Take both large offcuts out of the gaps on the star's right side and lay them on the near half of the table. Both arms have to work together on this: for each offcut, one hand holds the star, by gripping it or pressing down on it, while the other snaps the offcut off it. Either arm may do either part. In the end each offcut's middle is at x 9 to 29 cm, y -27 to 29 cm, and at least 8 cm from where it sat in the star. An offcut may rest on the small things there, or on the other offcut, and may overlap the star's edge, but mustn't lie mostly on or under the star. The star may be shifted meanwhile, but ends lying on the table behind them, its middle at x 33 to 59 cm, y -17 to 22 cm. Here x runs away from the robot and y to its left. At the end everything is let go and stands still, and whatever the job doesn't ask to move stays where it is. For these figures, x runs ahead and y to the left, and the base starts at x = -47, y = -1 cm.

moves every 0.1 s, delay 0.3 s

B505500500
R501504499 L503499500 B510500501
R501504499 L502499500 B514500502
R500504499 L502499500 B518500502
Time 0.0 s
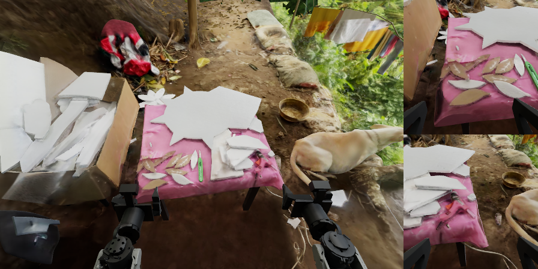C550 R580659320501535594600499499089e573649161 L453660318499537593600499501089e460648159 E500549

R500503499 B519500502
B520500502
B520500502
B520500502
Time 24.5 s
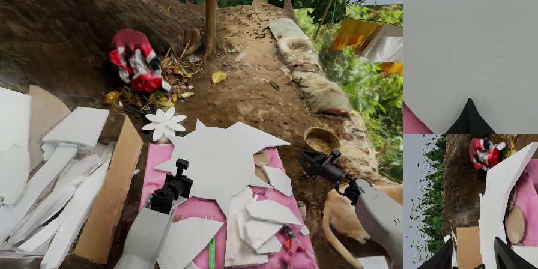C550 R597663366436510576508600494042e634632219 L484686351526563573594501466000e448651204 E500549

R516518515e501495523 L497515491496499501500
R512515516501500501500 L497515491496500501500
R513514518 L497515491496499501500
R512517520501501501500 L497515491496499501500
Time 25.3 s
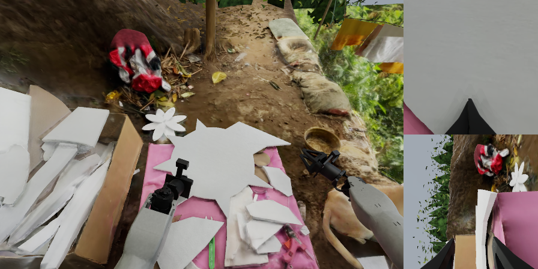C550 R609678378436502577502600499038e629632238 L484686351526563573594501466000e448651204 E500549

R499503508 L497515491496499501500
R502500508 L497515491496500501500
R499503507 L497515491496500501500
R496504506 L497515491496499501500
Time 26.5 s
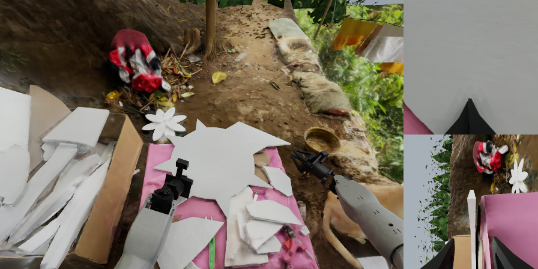C550 R603685383435502576500600498038e625631248 L484686351526563573594501466000e448651204 E500549

L497515491496499501500
R496500507 L497515491496499501500
R490500514 L497515491496499501500
R485499521 L497515491495499501500
R479499523 L497515491496500501500
R478499523 L497515491496500501500
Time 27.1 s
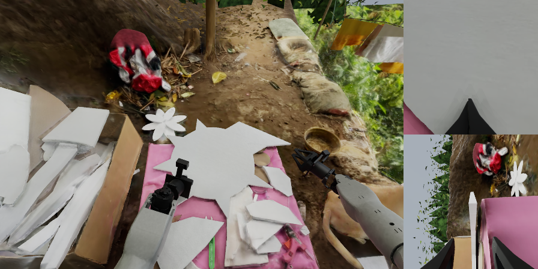C550 R605685384436502577501600498038e624630249 L484686351526563573594501466000e448651204 E500549

R481500522 L497515491496499501500
R484499520 L497515491496499502500
R485499519 L497515491496499501500
R490499511501500500462 L497515491496499501500
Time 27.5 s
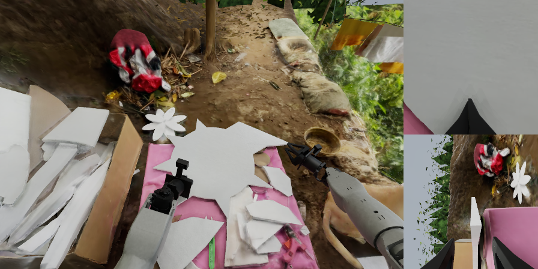C550 R599684391436502577501600498038e619630256 L484686351526563573594501466000e448651204 E500549

R495500505500500500462 L498515491496500501500
R499500501500499500476 L497515491496500501500
R501500500500500500494 L497515491495499501500
R501500499500500500495 L497515491495499502500
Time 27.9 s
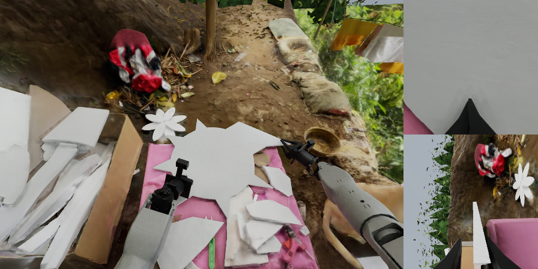C550 R593684398436501577501600499015e612629263 L484686351526563573594501466000e448651204 E500549

R500500498500499500495 L497515491496499502500
R500499499500499500495 L497515491496499501500
R502493500499500499495 L497515491496499501500
R502488500497500498495 L497515491496499501500
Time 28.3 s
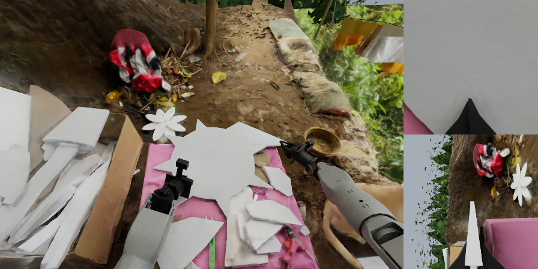C550 R593685398436502577502600499006e613629263 L485686351526563573594501466000e448651204 E500549

R501478498497499498495 L497515491495499501500
R502471495498499498495e528497477 L497515491495499501500
R502459490e534495470 L497515491496499501500
R506454486500500497495 L497515491496500501500
R504462485500500497495 L497515491496500501500
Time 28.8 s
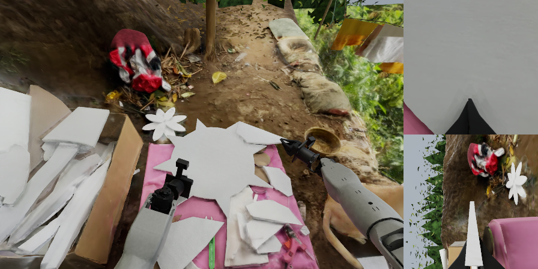C550 R593679399436507577504600494006e618629259 L485686351526563573594501466000e448651204 E500549

R502472487 L497515491496499502500
R501487492 L497515491496499502500
R499499495 L497515491496499501500
R498503498 L497515491496499501500
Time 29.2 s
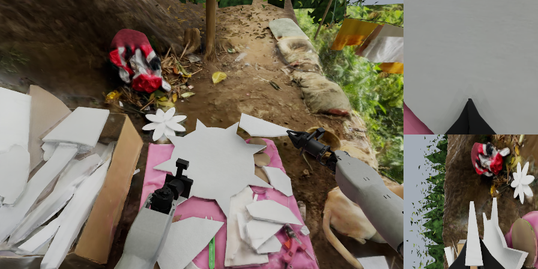C550 R594662395436509577507600495006e629627249 L485686351526563573594501466000e448651204 E500549

R498503499 L497515491496499501500
R498502499 L497515491495500501500
R499501499 L497515491495500501500
L497515491496499501500
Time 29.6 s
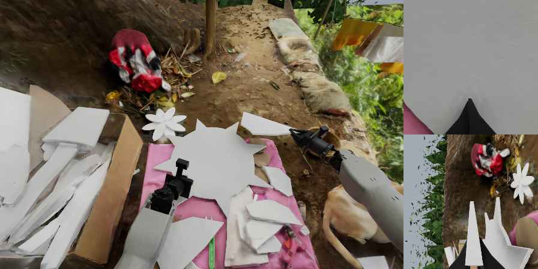C550 R595660394436509577508600495006e631626247 L484686351526563573594501466000e448651204 E500549

L497515491496499502500
L497515491496499501500
R493500489499499499495 L497510492496499501500
R486499478 L498504492496500501500
R480498469499498499495 L498499493496499501514
R481501466498498499495 L498494495497499501505
R481499466e500510466 L500489497
R489497478499499499495e493512476 L501491499
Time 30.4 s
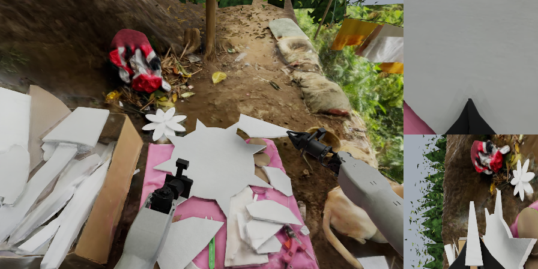C550 R590659389435510576508599494006e632627243 L484686350525565572594501466001e448651204 E500549

R485499477 L500488498500499500510
R475503469498497499495 L498484496501499500511
R475497466 L498479496502498499507
R486500476e496506478 L499486496
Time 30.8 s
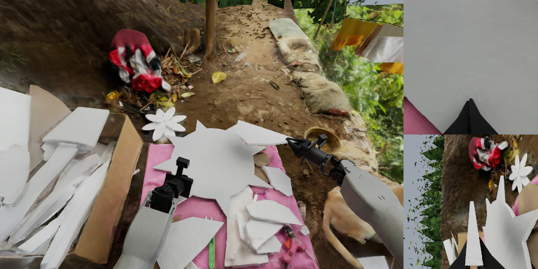C550 R586658379435512575510599492006e634630231 L485683349525567570594501466001e448651204 E500549

R487501476499499499495e493508477 L498489493501498499520e496499493
R481498473499498499495 L498486490502498499520e496499489
R474496467 L496483488502498499511
R483499476 L496489491
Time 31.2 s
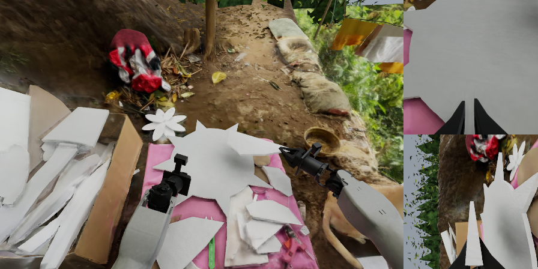C550 R578658368433514573511599491006e634631223 L483676349524565572595502468009e448651203 E500549

R486502477499499499495e495504480 L496489491502497500521
R483500474499498498495e493505478 L496485490503497499521
R477495470 L497483487503497498512
R481498477 L499490490502498499500
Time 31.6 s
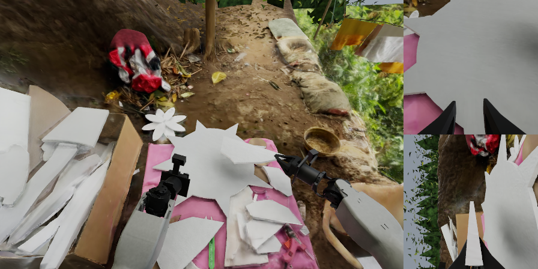C550 R570658357432516571512599490006e633632214 L483670345523562575595501470033e447651199 E500549

R481503477498498499495 L499489491502498499520
R479500475499498498495 L497485491502497499520e498498489
R476497471499498499495 L496482489503496498512e498498487
R483497480e495502484 L498489492
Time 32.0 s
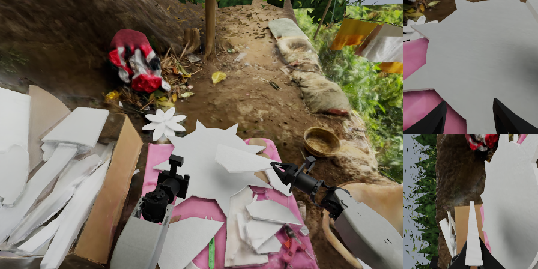C550 R564657348431517570514599490006e632633206 L481665342521559578596501473052e448650195 E500549

R482503478499498499495e493502483 L498493492501499500515
R478502475499498498495 L496491493501498500514
R473499471 L496488492502498499508
R482498480 L497492493
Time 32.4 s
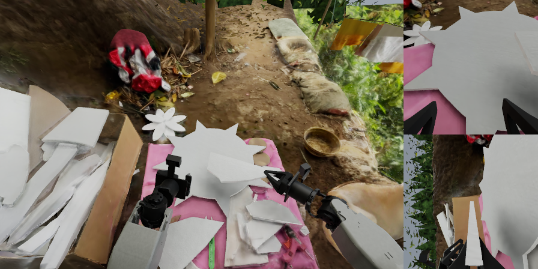C550 R557655340430518569515598489006e632633201 L481659340519556581597501476068e448650192 E500549

R481501479499498499495 L498496494501498500509
R478501477 L498495495501498500509
R474499473499498499495 L499493495501499499505e495498495
R481500480 L499495496e493498497
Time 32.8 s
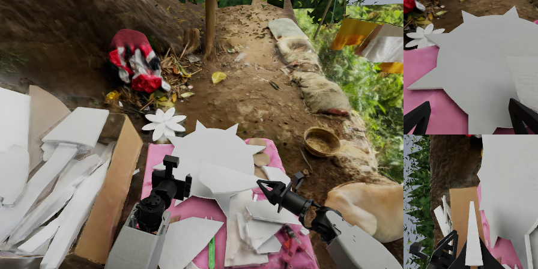C550 R548657330429521567517598488006e630633194 L480655337518554582598501478083e448649189 E500549

R480501480499498499495 L499499497
R477501478 L499501498
R473499475500498499495e487503483
R479500480e489503486
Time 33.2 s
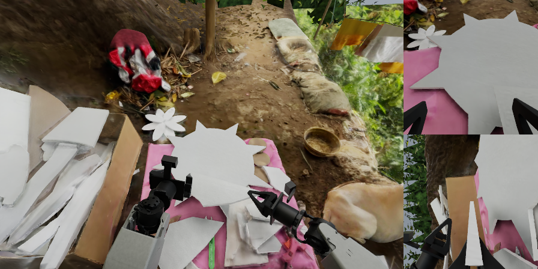C550 R540658321427523564519597487006e629633189 L479653337517553583598500480088e447649188 E500549

R480501480498498500495 Le492499500
R478501478 Le491498500
R474500475499498499495
R481500482 L498499501
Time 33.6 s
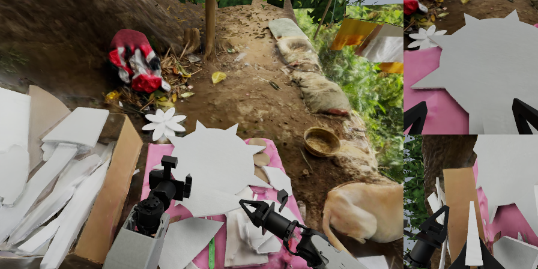C550 R531658313426525563521597486006e625634184 L479653336517553583598501480088e446649188 E500549

R480503482499499499495 L499498501
R477504481500499498495
R472505478 Le491498502
R478504482e486503489 Le489498502
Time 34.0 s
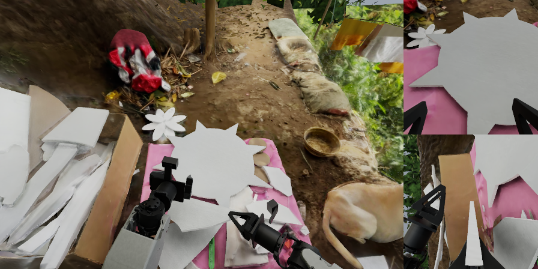C550 R523659304425526560522596485006e623634181 L480654336517554583598500479088e444648188 E500549

R482511491499499500495
R480519496
R480521498
R486520500
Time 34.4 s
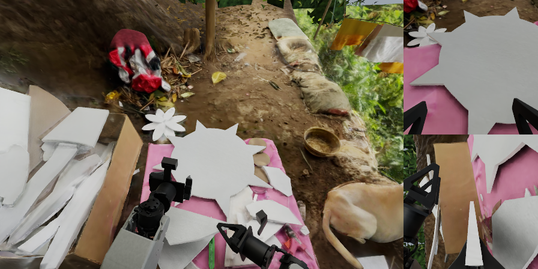C550 R514661296424528559524596485006e619635177 L479654335517554582598500480088e442648188 E500549

R494518502 Le490498503
R499512503501501500540e492503499 Le490498502
R501505503501501499540e494502498
R501500502500500500540 L497500501
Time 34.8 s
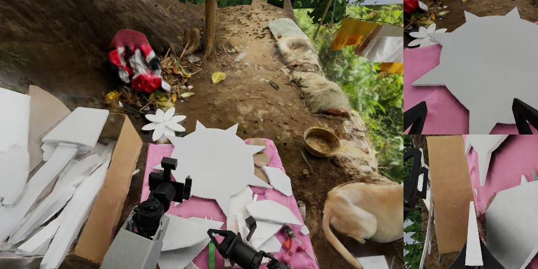C550 R506669294424528558523596485006e613637176 L479654335516554583598500480088e441648188 E500549

R500499501500500500537
R500499501500500500524
R500499500500500500512
hold
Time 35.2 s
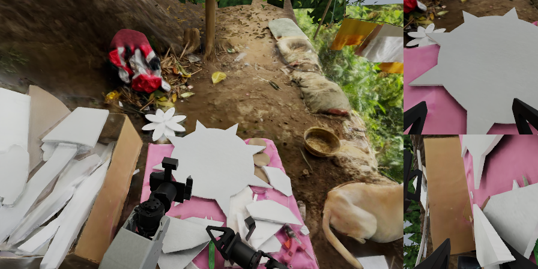C550 R507672295424528559524596485054e611638176 L480654335517554582598500479088e439648189 E500549

hold
hold
hold
R509498494
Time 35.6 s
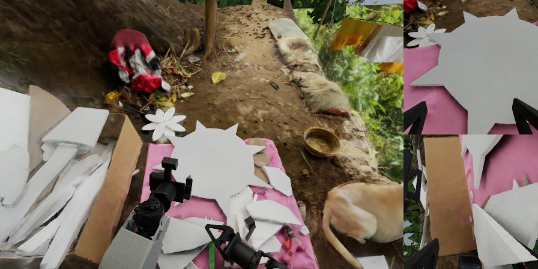C550 R507672295424528559524596485071e612638176 L479654335517554582598500480088e439648189 E500549

R517497486
R525497479
R529500475
R530494477 Le490498502
R531489480 Le487497503
R520490488
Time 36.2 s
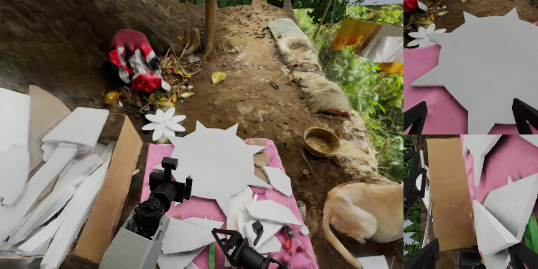C550 R513670290424528559524596486071e617633172 L479654335517554582598500480088e439647189 E500549

R516487493500499499514e512487491
R516483498500500500514e510488492
R516479499500500501508 L502501499
R513485498 Le489497503
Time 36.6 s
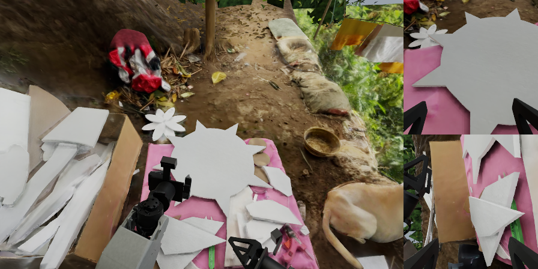C550 R524666285425529559525596485074e627625167 L478653336516554583598501480088e436647190 E500549

R510490498 Le486497504
R508491498500500500506
R507493498500500500506 L496499501
R506494498
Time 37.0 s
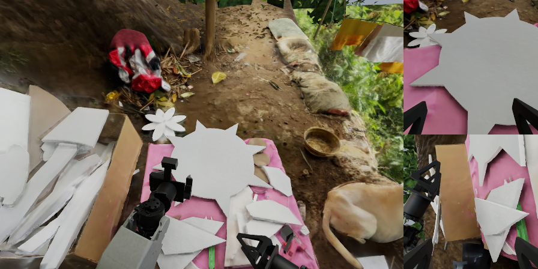C550 R529660285425528559524596485084e630622165 L479654335516554583598500481088e435647190 E500549

R505495499
R505494499 Le487497504
R505495499e512493505 Le485496505
R504495499e513493506
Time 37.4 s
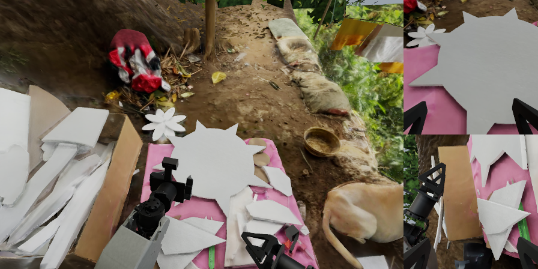C550 R532656285425528560524596486089e633619165 L480654335517554582598500479088e432646191 E500549

R503498500
hold
hold
hold
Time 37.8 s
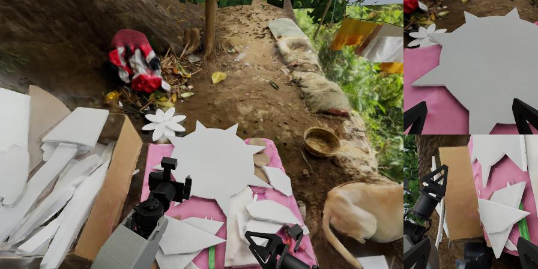C550 R534654285425528559525596486089e637617166 L479654335517554583598501480088e428645192 E500549

hold
hold
hold
hold
